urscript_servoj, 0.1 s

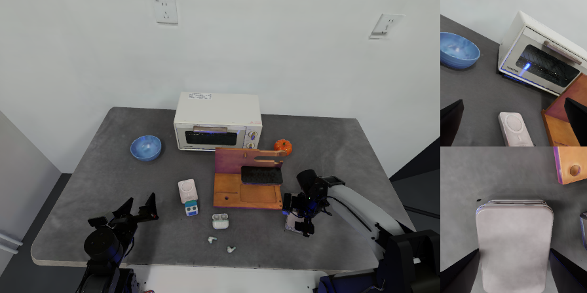R joints 11 84 52 -56 1 -62, 229 -262 48, 0 -1 -100, 96 -27 0, 60. L joints -1 2 12 -18 8 -30, 227 276 186, 98 -14 -16, -4 -87 50, 88. Camera -70 46 812, 64 -1 -77, 2 -100 3
servoj([0.1857, 1.4587, 0.9002, -0.9856, 0.0205, -1.0886]) # right
rq_move(82) # right
servoj([-0.0109, 0.0372, 0.2135, -0.3209, 0.1410, -0.5159]) # left
rq_move(0) # left

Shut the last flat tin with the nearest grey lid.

rq_move(184) # right
